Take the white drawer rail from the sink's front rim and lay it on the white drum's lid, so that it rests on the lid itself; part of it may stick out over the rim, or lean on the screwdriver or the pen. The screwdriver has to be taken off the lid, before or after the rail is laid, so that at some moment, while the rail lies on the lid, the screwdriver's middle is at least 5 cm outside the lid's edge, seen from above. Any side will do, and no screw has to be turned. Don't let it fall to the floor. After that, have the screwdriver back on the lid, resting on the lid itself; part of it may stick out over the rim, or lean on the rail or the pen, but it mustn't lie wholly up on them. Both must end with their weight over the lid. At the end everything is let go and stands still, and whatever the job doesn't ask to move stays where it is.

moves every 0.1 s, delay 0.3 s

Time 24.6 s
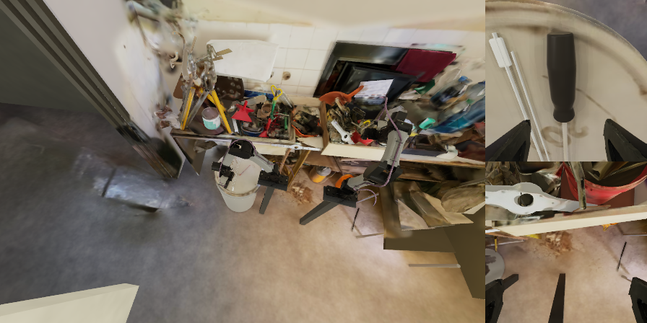C560 R698713417510589545597502476090 L469822397499600503406498534054

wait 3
L499508499
L499515499500498500500
L499524499
L500531499
L499530500
L495524500
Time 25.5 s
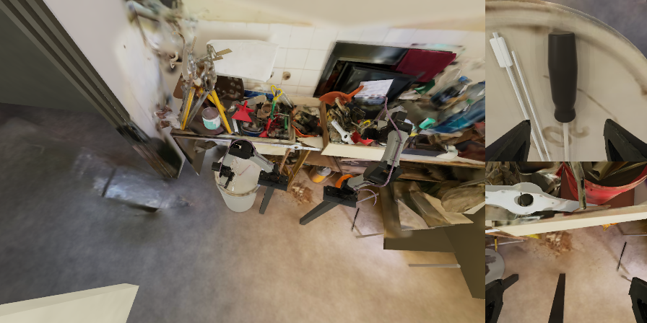C560 R698713417510589545597502476090 L469822397499600503406498534054

L491519501500498503500
L491516501500498503500
L494515501
L495515500
L496515500
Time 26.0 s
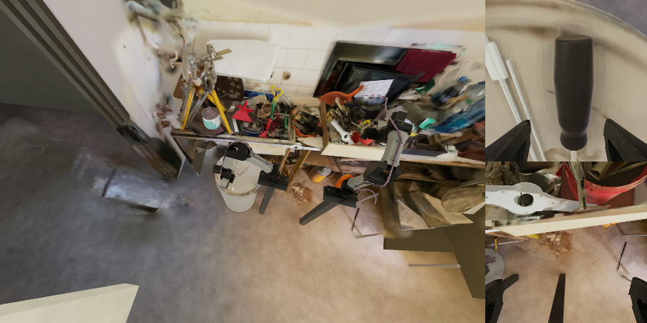C560 R698713417510589545597502476090 L471831397501600503406500534054

L496516500
L497515500
L497512500
L497509500
L496507500
